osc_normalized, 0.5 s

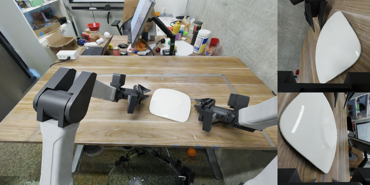R 427 -269 26, 64 66 -39, 45 9 89, 32. L 480 -14 45, 10 -95 -29, -35 24 -90, 31. Camera 13 24 542, 69 2 -73, 2 -100 -1

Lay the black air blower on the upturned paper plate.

[-0.006, -0.127, 0.116, 0.001, 0.005, -0.079, 0.14, 0.061, 0.114, 0.112, -0.003, 0.003, 0.061, 0.14]
